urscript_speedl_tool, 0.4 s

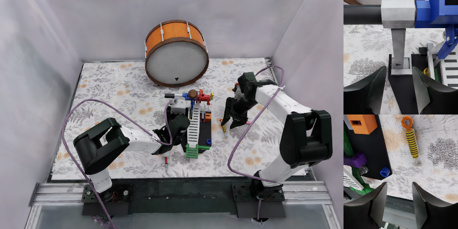R 233 766 403, -29 95 8, 93 30 -19, 38. L 9 754 457, 9 26 96, 100 0 -10, 42. Camera 853, -2 86 51, 100 2 0

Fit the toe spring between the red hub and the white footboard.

speedl(in_tool([0.069, -0.011, 0.020, -0.33, -0.28, -0.30]), a=5) # right
rq_move(145) # right
speedl(in_tool([0.000, 0.000, 0.000, 0.00, 0.00, 0.00]), a=5) # left
rq_move(134) # left
